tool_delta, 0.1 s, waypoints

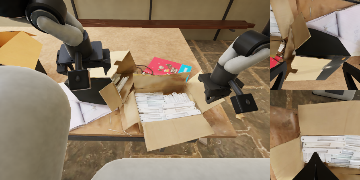R 242 336 283, 0 100 0, -99 0 -17, 0. L -137 256 324, -4 97 25, -99 0 -17, 89. Base. Camera 553, 0 71 70, 100 0 0

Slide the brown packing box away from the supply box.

R501500500501501500500 L501500500500502500500 B513485510
